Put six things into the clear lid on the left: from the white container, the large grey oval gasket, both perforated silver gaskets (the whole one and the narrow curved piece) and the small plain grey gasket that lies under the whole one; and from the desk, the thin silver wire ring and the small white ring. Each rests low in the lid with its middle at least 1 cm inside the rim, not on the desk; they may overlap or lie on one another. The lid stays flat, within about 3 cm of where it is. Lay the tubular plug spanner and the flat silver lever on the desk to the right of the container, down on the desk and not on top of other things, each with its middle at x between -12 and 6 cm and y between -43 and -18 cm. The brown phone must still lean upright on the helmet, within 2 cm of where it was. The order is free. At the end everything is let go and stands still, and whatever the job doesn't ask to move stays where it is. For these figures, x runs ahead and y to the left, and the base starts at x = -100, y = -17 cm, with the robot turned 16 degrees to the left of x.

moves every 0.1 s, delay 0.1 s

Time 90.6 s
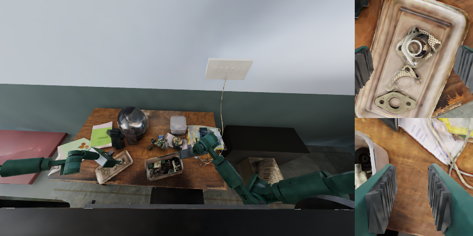C552 R516693319495597525598500519028e570634255 L390705317513596523585501447075e324604269 E500552

R451503483500501500500e479487515 L485468488e483478488
R460503488 L488476491e488484489
R473512492 L494488494
R484520495 L497498499
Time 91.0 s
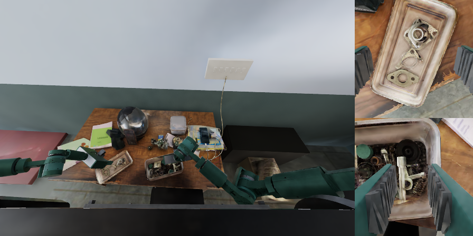C552 R498695313496597525598500518028e561629259 L385693312513596523585501448075e317595265 E500552

R493529498e503499516
R498535500e505500516
R501528501
R500520500
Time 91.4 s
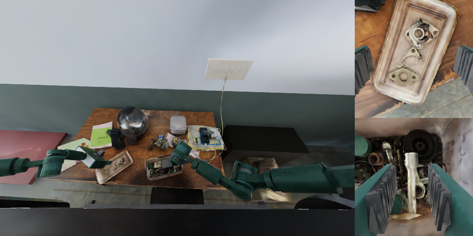C552 R494708312496597526598500518028e561627264 L385692312513596523585501448075e317594264 E500552

R500510500
R501503500e503500506 Le501504497
Re503500506 Le501504497
hold
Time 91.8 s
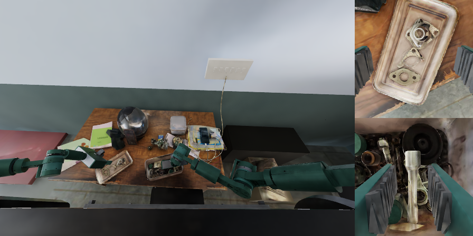C552 R493712312495597526598500518028e561627266 L384692312513596523585501447075e317594264 E500552

hold
hold
hold
hold
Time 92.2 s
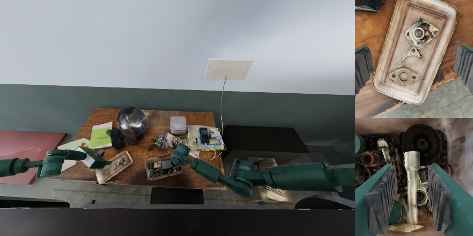C552 R493712312495596526598500518028e561627267 L384692312513596523585501447075e317595263 E500552

hold
R500501499
R500503498
R500504498
R500504499500499501500e506501510
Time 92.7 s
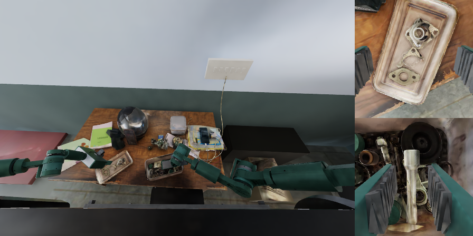C552 R494712312495597526598500518028e561627267 L384692312513596523585501448075e317595263 E500552

R500503499e507501512
R502503501
R501504500
R500504499
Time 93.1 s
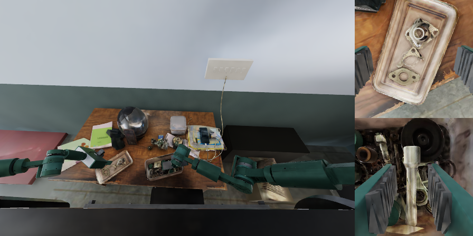C552 R494714311494596526598501519028e563627270 L384692312513596523585501447075e317595263 E500552

R500504500e500497509
R500503500e501497511
R500503501
R500504500
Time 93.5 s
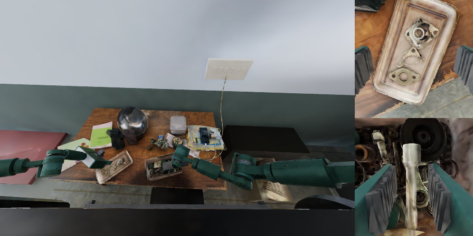C552 R494715311494596526598501519028e563626272 L384692312513596523585501447075e317595263 E500552

R500504500
R500504500
R500503500
R500501500500500500479e500498507
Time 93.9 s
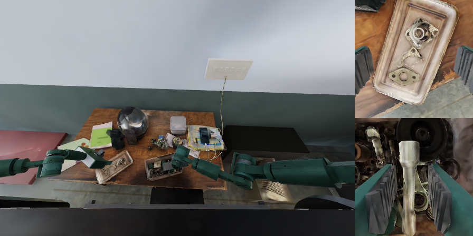C552 R494717311494597525598501519028e563626272 L384692312513596523585501447075e317595263 E500552

R500500500500500500479e500498507
R500500501500500500488
R500501500500500500494
R500501500500500500494
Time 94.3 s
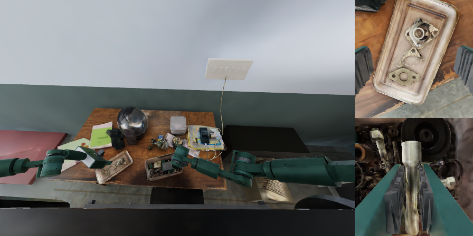C552 R493717311494596526598501519013e563626274 L384692312513596523585501447075e317595263 E500552

R500500500500500500494
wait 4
R500488500
R500476500
R502465500
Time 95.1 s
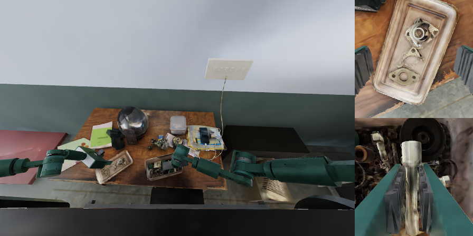C552 R494713311494596526598501519013e564626274 L384692312513596523585501447075e317595263 E500552

R501456499
R509466497
R517478496e518505510
R533489492e532512508
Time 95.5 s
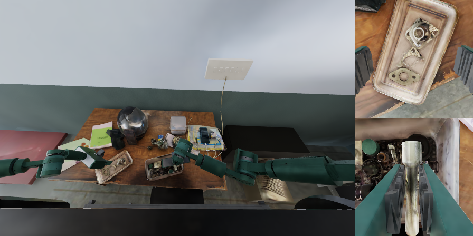C552 R495698311493596526598502519013e567628275 L384692312513596523585501447075e317595263 E500552

R545497489
R556503485
R561505483
R554513485
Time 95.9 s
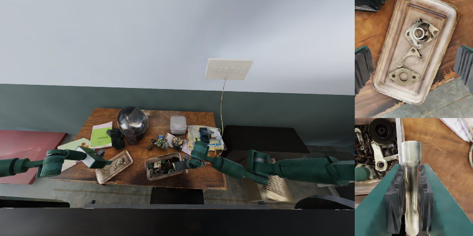C552 R513695306493596526598502519013e585634276 L384692312513596523585501447075e317595263 E500552

R545519488
R544531488
R545542489e545506478
R539544489e537504477
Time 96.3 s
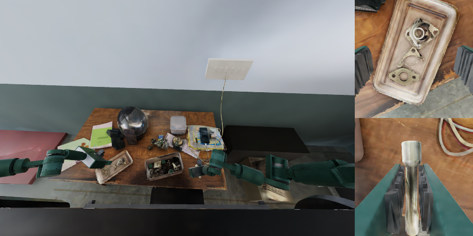C552 R536706300494596526598501519013e608638271 L384692312513596523585501447075e317595263 E500552

R532543490
R519535495
R507526498
R501513500500500500519
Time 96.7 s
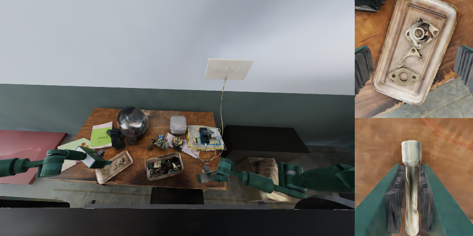C552 R547723297495597526598500519013e619639264 L384692312513597523585501447075e317595263 E500552

R500503500500500500519
R499500499500500500512
hold
hold
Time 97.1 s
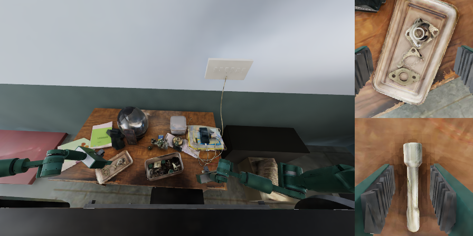C552 R547725296494597526598500519031e619639264 L384692312513597523585501447075e317595263 E500552

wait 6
R498488501
R496477502
R483470505498497499500
R470467507496495499500
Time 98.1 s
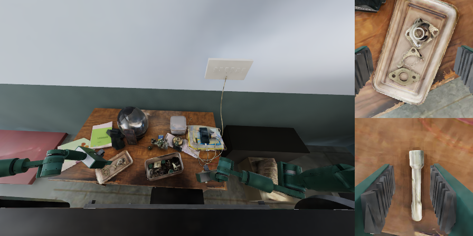C552 R545718297495597525598500520031e616639266 L384692312513597523585501447075e317595263 E500552

R458464512496495499500
R451464514495494498500
R447471514495493499500e443491517
R447479513495494499500e443487513
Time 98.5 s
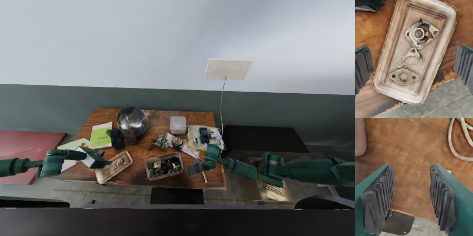C552 R527704302496598518596499529031e598636275 L384692312513597523585501447075e317595263 E500552

R444488513494494498500
R441495515494492498500
R449502513495493499500
R460510509496495500500
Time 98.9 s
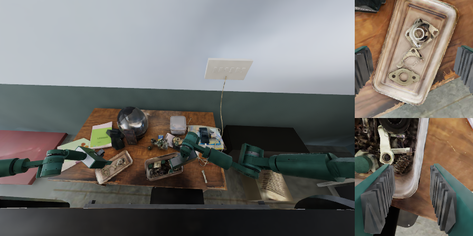C552 R504700308497600508592499539031e574628282 L384692312513597523585501448075e317595263 E500552

R475524506498497500500
R488535503
R494530500
R498523499
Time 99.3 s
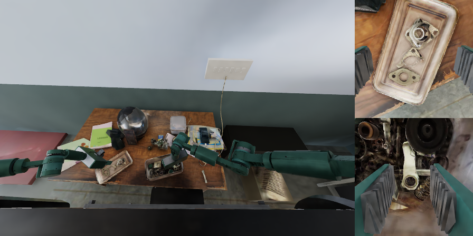C552 R495712310498600505591500542031e561620283 L384692312513597523585501447075e317595263 E500552

R499511500e494493504
R500502500e498496504
hold
hold
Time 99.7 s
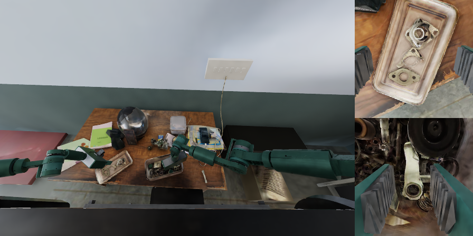C552 R494716310497600505590500543031e559618284 L384692312513597523585501447075e317595263 E500552

hold
R500502501499501500500
R501504501499503500500
R501504501500504500500
R500503501
